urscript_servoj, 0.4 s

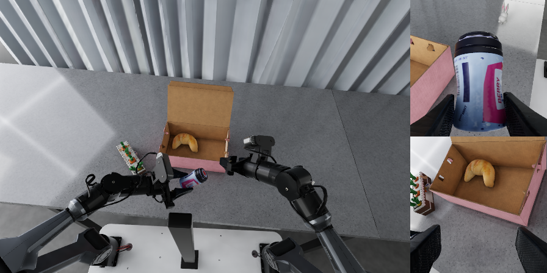R joints 26 58 -57 18 50 11, 230 -124 216, 55 54 -64, 29 -84 -47, 71. L joints -36 63 -37 -72 34 83, 176 20 159, 31 -83 -46, -94 -35 0, 47. Camera -100 -31 834, 56 -1 -83, 3 -100 3
servoj([0.4559, 1.0072, -1.0035, 0.3155, 0.8778, 0.1993]) # right
rq_move(73) # right
servoj([-0.6280, 1.1064, -0.6456, -1.2544, 0.5849, 1.4433]) # left
rq_move(136) # left

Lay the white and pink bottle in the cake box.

servoj([0.4311, 1.0757, -1.0598, 0.6752, 1.0782, 0.5669]) # right
rq_move(148) # left
